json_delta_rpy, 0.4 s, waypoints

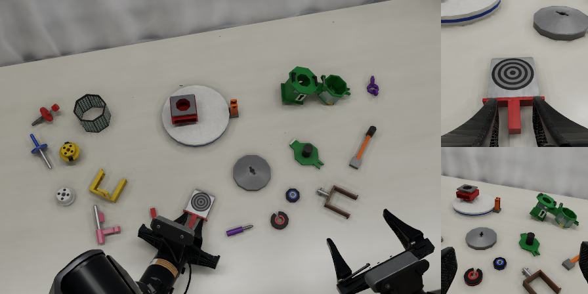R 174 -250 187, 93 27 -24, 30 -95 12, 100. L 278 30 17, 76 -43 -49, -50 -87 0, 29. Camera -6 9 986, 42 -5 -91, -13 -99 0

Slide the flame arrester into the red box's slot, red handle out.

{"left": {"position": {"x": -0.1, "y": 1.3, "z": -2.0}, "rotation": {"roll": 1.0, "pitch": 0.3, "yaw": -0.4}, "grip": 0.28}}
